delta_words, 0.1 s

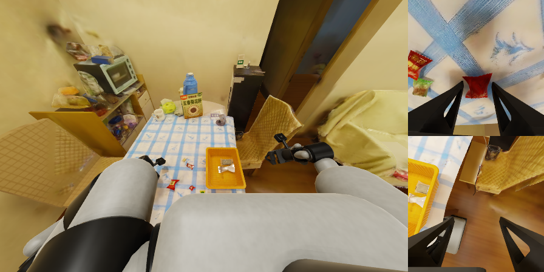R 393 542 363, -13 87 48, 97 0 26, 89. L -307 677 288, 0 100 -1, 79 -1 -61, 55. Base. Camera 690, 0 72 69, 100 0 0

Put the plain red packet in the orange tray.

R right 0 L tipaway 0 close 5
